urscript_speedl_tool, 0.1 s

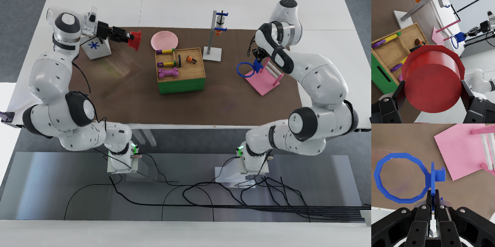R 419 911 724, 1 100 -2, 99 -1 17, 6. L -267 799 757, 88 48 7, 46 -78 -43, 75. Camera 1193, 1 93 36, 100 -1 0

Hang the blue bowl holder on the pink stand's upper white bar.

speedl(in_tool([-0.019, 0.131, 0.053, 0.00, 0.00, -0.59]), a=5) # right
rq_move(254) # right
speedl(in_tool([0.000, 0.000, 0.000, 0.00, 0.00, 0.00]), a=5) # left
rq_move(155) # left
